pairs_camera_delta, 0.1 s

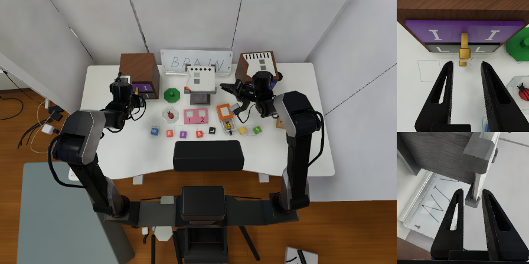R 110 -195 936, -82 -33 47, -36 -34 -87, 24. L -271 -158 928, 1 -48 88, 100 0 -1, 34. Camera 983, 0 -32 -95

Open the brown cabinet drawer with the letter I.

R: position x=+4 y=+13 z=-7 rotation rx=-0.7 ry=+4.4 rz=-4.0 grip=+1 | L: position x=-2 y=-8 z=+29 rotation rx=-1.3 ry=-0.7 rz=-0.7 grip=+1
